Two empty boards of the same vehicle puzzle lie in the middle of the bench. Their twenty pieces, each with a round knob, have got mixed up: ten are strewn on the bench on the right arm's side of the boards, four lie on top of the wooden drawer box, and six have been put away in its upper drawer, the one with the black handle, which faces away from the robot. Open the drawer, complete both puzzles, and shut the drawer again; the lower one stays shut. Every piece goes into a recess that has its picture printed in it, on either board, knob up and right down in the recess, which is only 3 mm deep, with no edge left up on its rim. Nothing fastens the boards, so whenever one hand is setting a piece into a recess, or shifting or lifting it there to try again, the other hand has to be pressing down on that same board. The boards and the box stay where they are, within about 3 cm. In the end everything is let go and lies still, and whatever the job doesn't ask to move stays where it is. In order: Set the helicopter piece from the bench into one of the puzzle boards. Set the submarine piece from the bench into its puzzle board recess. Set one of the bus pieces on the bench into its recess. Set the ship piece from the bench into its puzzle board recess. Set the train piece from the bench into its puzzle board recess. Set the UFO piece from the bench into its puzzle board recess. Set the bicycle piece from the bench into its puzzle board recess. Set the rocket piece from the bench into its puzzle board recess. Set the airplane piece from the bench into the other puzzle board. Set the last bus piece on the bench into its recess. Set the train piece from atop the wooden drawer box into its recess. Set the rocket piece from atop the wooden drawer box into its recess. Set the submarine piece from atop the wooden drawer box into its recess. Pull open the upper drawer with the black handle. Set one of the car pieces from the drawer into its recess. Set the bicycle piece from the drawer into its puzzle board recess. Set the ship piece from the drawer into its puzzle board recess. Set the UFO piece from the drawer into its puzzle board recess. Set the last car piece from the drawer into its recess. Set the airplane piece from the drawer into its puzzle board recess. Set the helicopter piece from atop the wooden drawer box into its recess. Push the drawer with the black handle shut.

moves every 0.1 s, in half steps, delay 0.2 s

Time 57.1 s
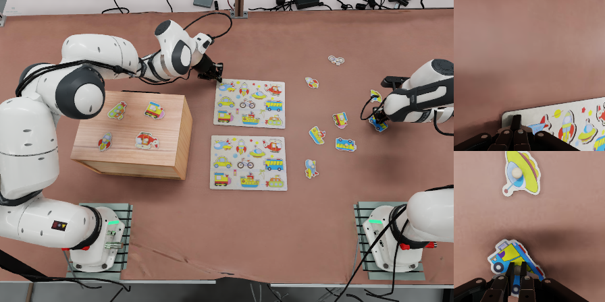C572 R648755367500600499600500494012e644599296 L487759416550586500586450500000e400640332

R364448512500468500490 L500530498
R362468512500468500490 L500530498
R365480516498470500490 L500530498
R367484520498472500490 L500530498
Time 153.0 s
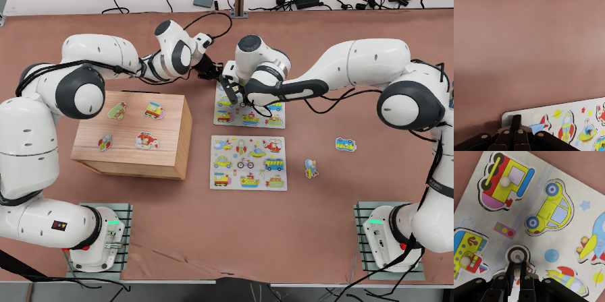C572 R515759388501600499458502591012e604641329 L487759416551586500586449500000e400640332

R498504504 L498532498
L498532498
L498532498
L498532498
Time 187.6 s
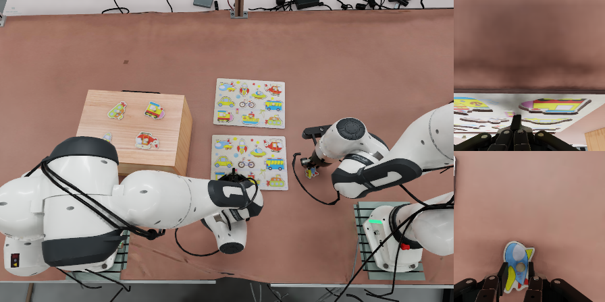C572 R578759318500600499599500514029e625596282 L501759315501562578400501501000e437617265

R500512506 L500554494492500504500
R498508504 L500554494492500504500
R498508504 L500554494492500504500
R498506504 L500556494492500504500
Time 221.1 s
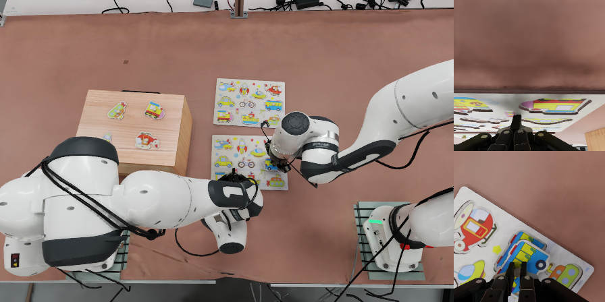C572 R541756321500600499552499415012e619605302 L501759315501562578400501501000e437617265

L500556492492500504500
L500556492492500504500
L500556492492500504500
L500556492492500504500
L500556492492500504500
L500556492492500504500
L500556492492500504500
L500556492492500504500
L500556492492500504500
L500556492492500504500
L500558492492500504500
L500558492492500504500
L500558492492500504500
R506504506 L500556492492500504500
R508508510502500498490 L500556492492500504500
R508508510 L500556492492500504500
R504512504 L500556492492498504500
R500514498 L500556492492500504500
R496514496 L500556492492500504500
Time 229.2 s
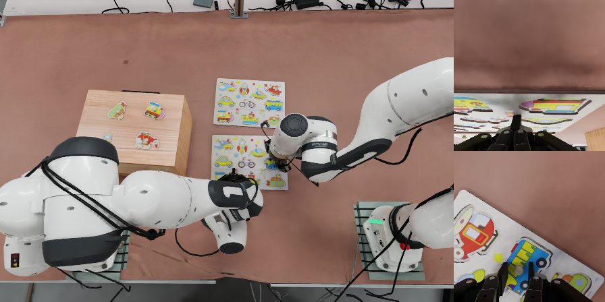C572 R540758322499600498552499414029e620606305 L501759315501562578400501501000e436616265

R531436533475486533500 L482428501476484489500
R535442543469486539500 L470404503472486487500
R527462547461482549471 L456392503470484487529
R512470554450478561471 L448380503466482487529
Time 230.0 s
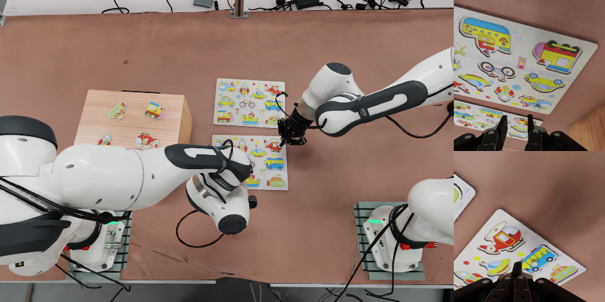C572 R547746337467588466565495424000e651615318 L499735318499577564403515480030e416601268

R468512513471492543500 L438374510466480483500
R472508505481494529500 L432382516466480483500
R478500501489494520500 L415400530468478485500
R488494498496494512500 L399416539468478487500
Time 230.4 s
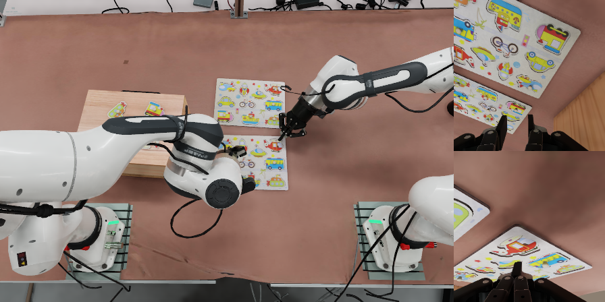C572 R545752343449570449569498428000e666636332 L493715321499586552408520465030e396594266

R492490500498494506500 L385442547468478487500
R496490498500494504500 L379462551468476487500
R496488498500494504500 L375478550470476489500e409502471
R498486498500494504500 L377484549470476489500e421504472
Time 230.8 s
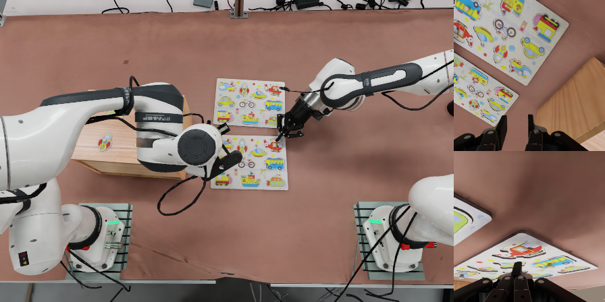C572 R544754343446565447569498428000e667643335 L478702330499593537417520448030e379592264

R498484500500496504500 L379484549470476489500
R498484500500496504500 L381482551470476489500
R498484500500496504500 L383482551470476489500
R498484498500496504500 L387480551470476489500
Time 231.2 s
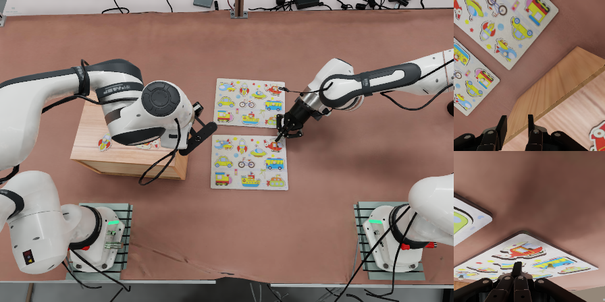C572 R543754343446565447569498428000e667643335 L460701340497597524427515433030e369592262

R498484498500496504500 L397484547472478489500
R498484498500496504500 L409484543474480491500
R498484498500496504500 L429490538478484493500
R498484498500496504500 L445496532482486493500
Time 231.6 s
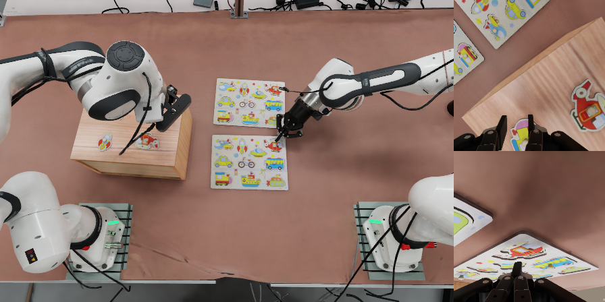C572 R543754343446565447569498428000e667643335 L442701349498599510438507422030e363593262

R498484498500496504500 L465506523484490494500
R498484500 L479514519486492496500
R500488500 L492518514490498496500
R502492500 L500520514494500498500
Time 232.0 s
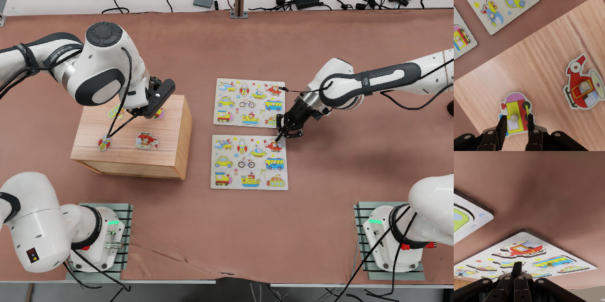C572 R543753343446565446570499429000e667643335 L433702352499600503445502416030e362593263

R504496500 L506516512
R504496500 L508512512
R504496500 L510508514
R504496500 L510504514
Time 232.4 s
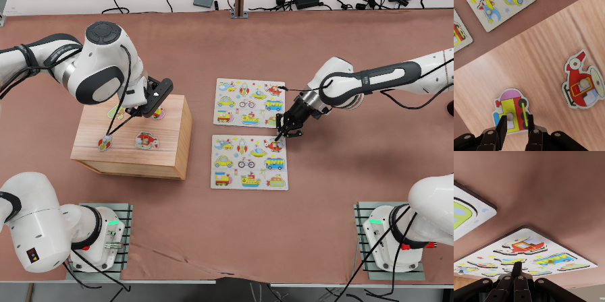C572 R543753343446564446571500429000e667643335 L432704352498600501446500416030e363593264

R504496500 L512502514498504494500
R504496500 L510500514498504494500
R506498500 L510500514498504494500
R506498500 L510500514
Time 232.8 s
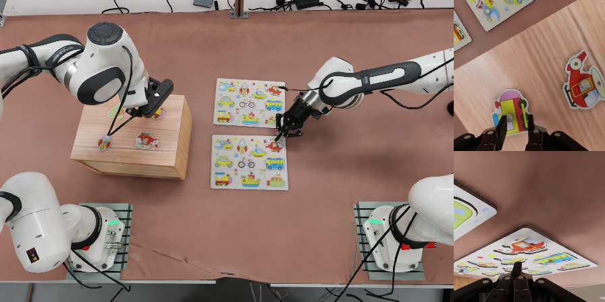C572 R543752343446564446571500429000e667643335 L432705352498600501446499416030e364593264

R506498500 L510500514
R506500500 L510500514
R506500500 L506500514
R504500498 L504500512
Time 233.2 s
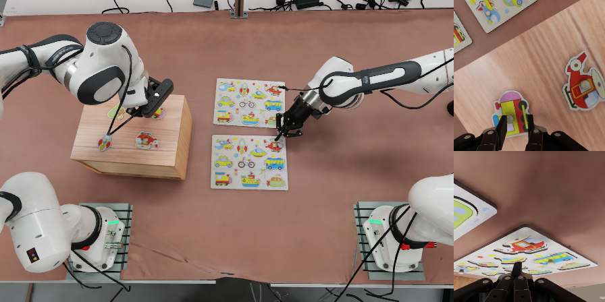C572 R543752343446564446571500429000e667642335 L433705352500600500446500416030e364593264

R504500498 L504500508
R504500498 L506498504
R504500498 L506498502
R504500498 L504496502
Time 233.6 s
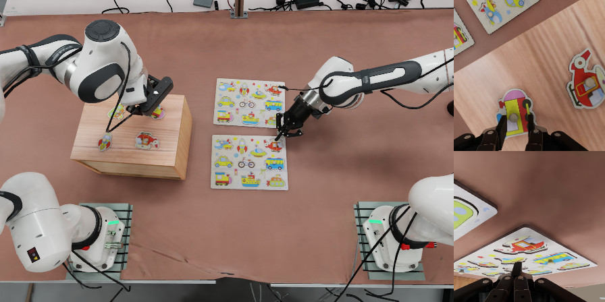C572 R543752343446564446571500429000e667642335 L433705353500600500445500416030e365593265

R504500498 L504496500
R504500498 L504496500
L504496500
L504496500
L504496500
R500500496 L504498500
R500500496
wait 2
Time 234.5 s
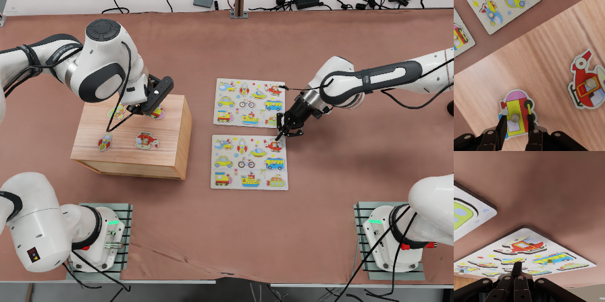C572 R543752343446564446571500429000e667642334 L433705354501600500445500416030e365593265

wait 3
R500508502
R500520502
R500530502
R500538502
R496542502
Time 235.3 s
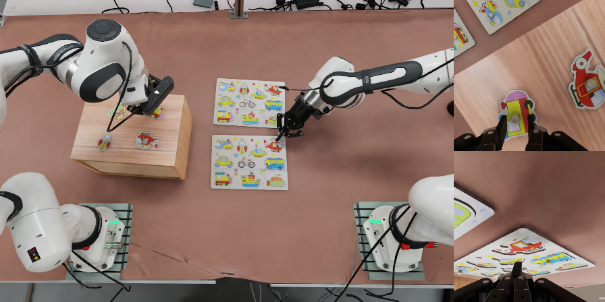C572 R544753343446564446571499429000e667642334 L433705354500600500445500417030e366593265

R490544502
R484544502
R482544501
R480542501
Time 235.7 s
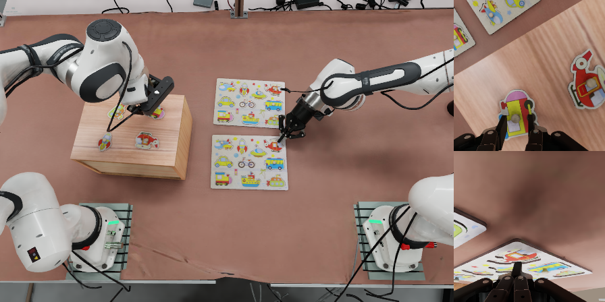C572 R546757343447565446571499429000e667643335 L433705354500600500445500417030e366593265

R480538503
R480534505
R480532507
R480530509
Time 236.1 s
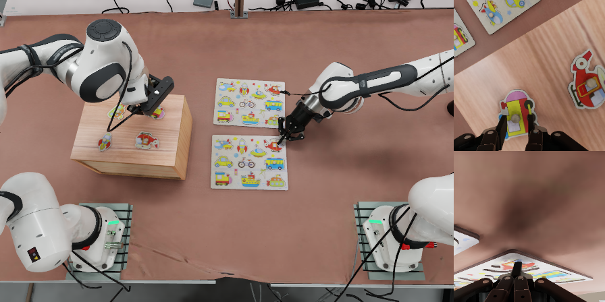C572 R546759342447565446571499429000e666644336 L433705354500600500445500417030e366593265

R480532509
R480534509
R480534509
R480536509
R480538509
R480538509
R480538509
R480540509
R480540509
R480540509
R480540509
R480540509
R480540509
R480540509
R480538509 L502504502
R480538509 L506508506
R480538509 L508512508
R480538509 L510516512
R480538509 L510514512
R480538509 L508516512
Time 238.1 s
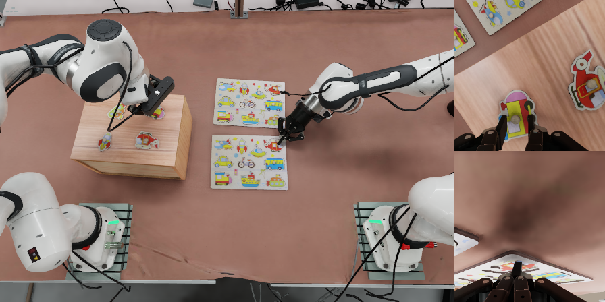C572 R546759342447565446571499429000e666644336 L434706354500600499445500416030e367592265

R480538509 L506518510
R480538509 L506516508
R480538509 L504518506
R480538509 L504520504
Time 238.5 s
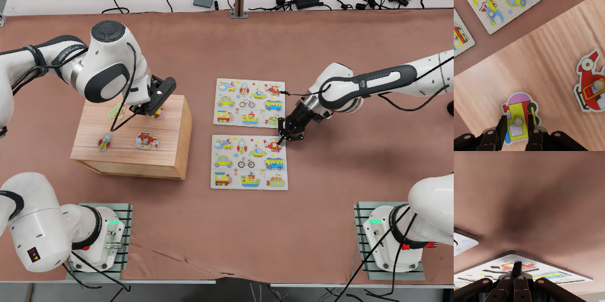C572 R546759342447565446571499429000e666644336 L434708355500600499445499416030e369592266

R480538509 L504520504
R480538509 L502520502
R480538509 L502522502
R480538509 L500524500
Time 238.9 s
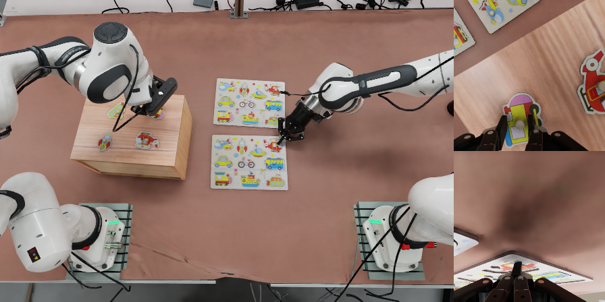C572 R546759342447565446571499429000e666644336 L435709355500600500445500416030e370592267

R480538509 L500526500
R480538509 L500528500
R480538509 L500500500
R480538509
R480538509
R480540509
R480540509 L500500500500500500471
R480540509 L500500500500500500471
R480538509 L500500500500500500472
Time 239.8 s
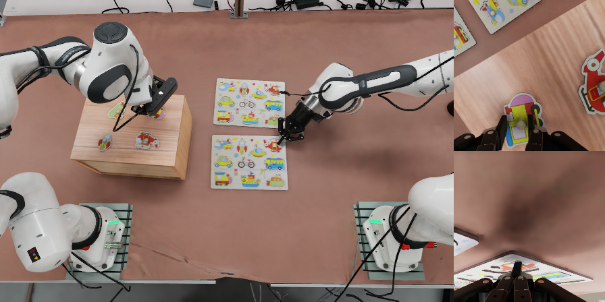C572 R546759342447565446571499429000e666644336 L435709355500600500445500416029e370592267

R480538509 L498502498500500500489
R480538509 L498502498500500500489
R480538509 L498502498500500500489
R480538509
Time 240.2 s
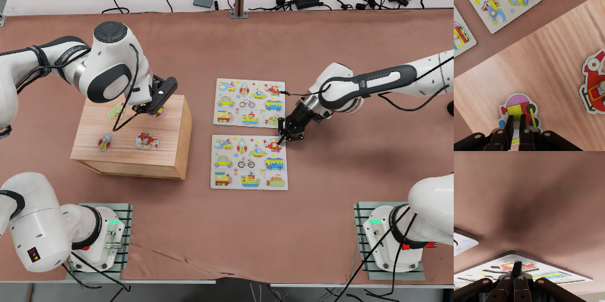C572 R546759342447565446571499429000e666644336 L435708356500600500445500416012e370592267

R480538509
R480538509
R480538509 L500502496
R480536509 L500502496
R480536509 L500486496
R480536509 L500468496
R480536509 L510442488500498500490
R480536509 L519416481500496500490
R480536509 L545410455500492500490
R480536509 L570416432502488500490
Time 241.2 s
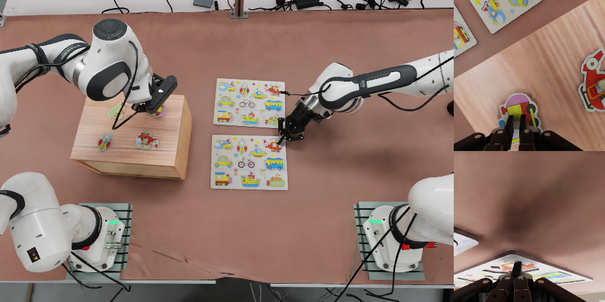C572 R546759342447565446571499429000e666644336 L435706356500600499445499416012e369592267

R480536509 L590444413502486500490
R480536509 L599470403500484498490
R480536509 L601490401500484498490
R480534509 L597498403498484500490
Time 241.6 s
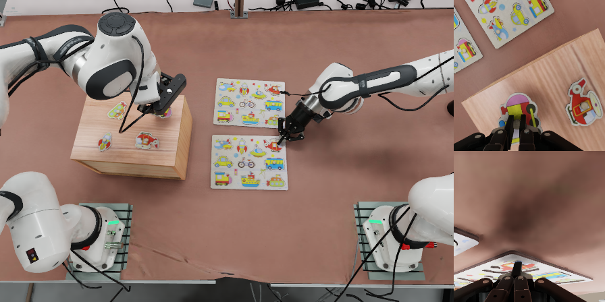C572 R546759342447565446571499429000e666644336 L447696346500600500448500415012e367592264

R480534509 L597504405498484500490
R480534509 L597510407500482502490
R480534509 L599514411500482502490
R480534509 L604514415500482502490
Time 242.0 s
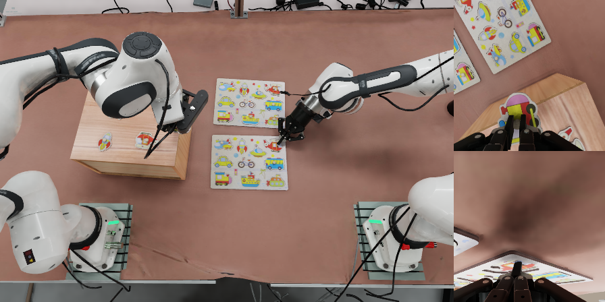C572 R546759342447565446571499429000e666644336 L460695333501600499452500412012e369592263

R480534509 L608520419500482500490
R480534509 L612524423500482500490
R480534509 L602550433500482500490
R480534509 L594572441500484502490
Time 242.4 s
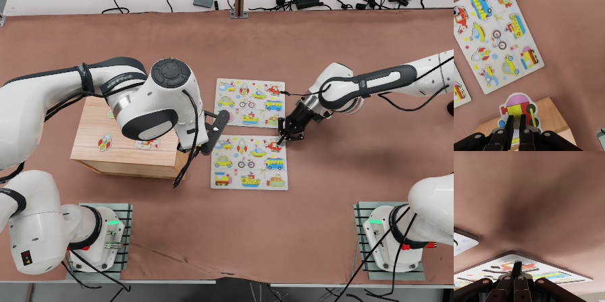C572 R546759342447565446571499429000e666644336 L474698319500600499457499410012e375592264

R480534509 L571602458500484502490
R480534509 L553620471500482502490
R480534509 L536632483500482500490
R480534509 L524636487500482500490
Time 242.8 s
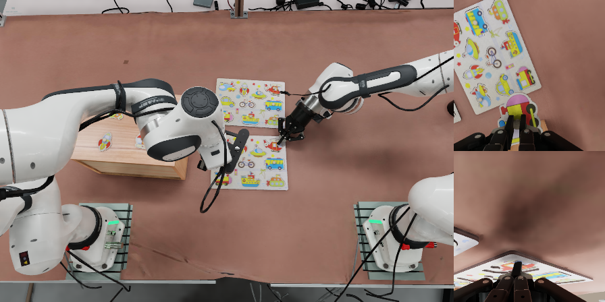C572 R546759342447565446571499429000e666644336 L487710310500600499463499407012e387592266

R480534509 L518638485500482500490
R480534509 L517636482500482500490
R480534509 L515626480498484498490
R480534509 L515616482498484498490
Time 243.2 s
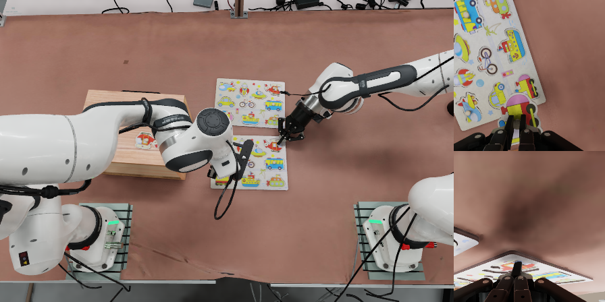C572 R546759342447565446571499429000e666644336 L489731309499600499468499405012e401595270

R480534509 L510598484500486498490
R480534509 L510582486500486498490
R480534509 L508564486500488498490e541524523
R480534509 L508550486498490498490e531520521
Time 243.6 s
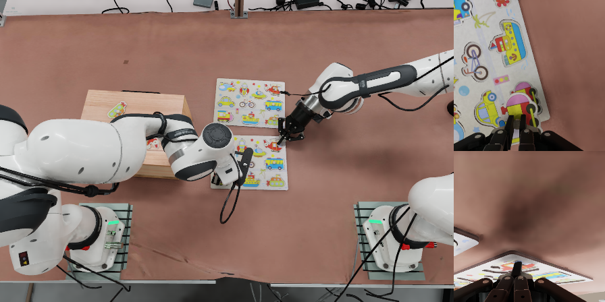C572 R546759342447565446571499429000e666644336 L490747308499600499473499404012e412600273

R480534509 L508536490498492498490
R480534509 L506526498500492498490
R480534509 L508518500500492498490
R480534509 L510512498500494498490
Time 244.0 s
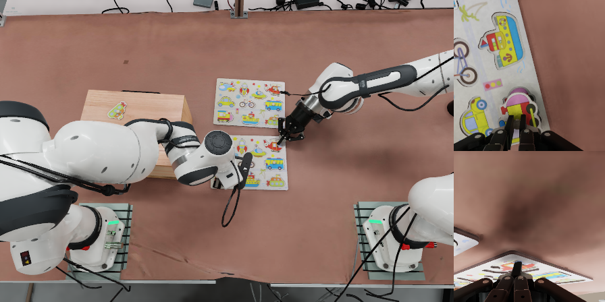C572 R546759342447565446571499429000e666644336 L490754307499600498474498403012e417603275

R480534509 L510508496500494498490
R480534509 L510506496500494498490
R480534509 L510504496500494498490
R480534509 L510504496500494498490
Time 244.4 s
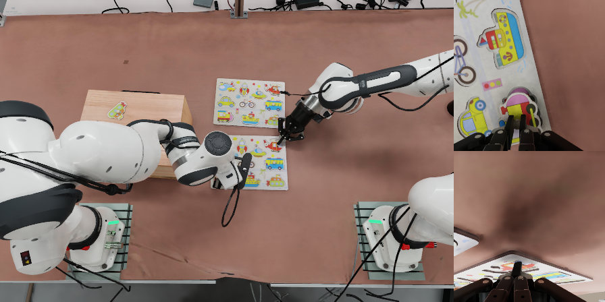C572 R546759342447565446571499429000e666644336 L490755307499600498474498403012e418603275

R480534509 L510504496500494498490
R480534509 L508504498
R480534509 L506502502
R480534509 L502502504
R480534509
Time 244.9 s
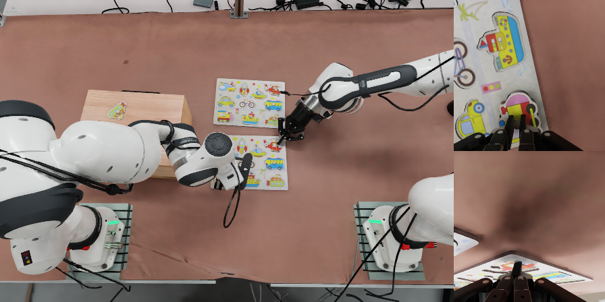C572 R546759342447565446571499429000e666644336 L491755306500600498477498403012e418603276

R480534509
R480534509
R480534509
R480534509 L498504498
R480534509 L496512498504502500490
R480534509 L496516498
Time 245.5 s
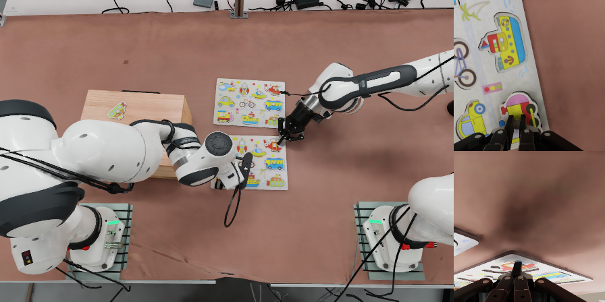C572 R546759342447565446571499429000e666644336 L491755307500600498477498403012e419604276

R480534509 L494520496
R480534509 L494518494
R480534509 L494512494
R480534509 L496506496
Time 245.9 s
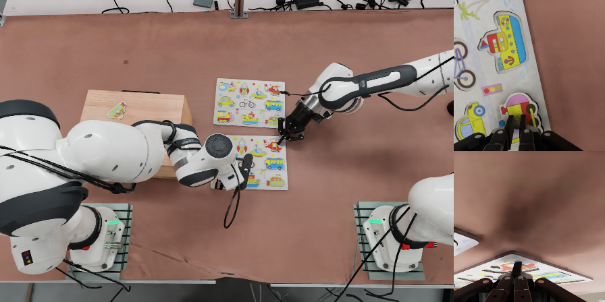C572 R546759342447565446571499429000e666644336 L491758307500600499477499403012e420605276

R480534509 L496502496
R480534509 L496500496
R480534509 L496502496
R480534509 L496502496
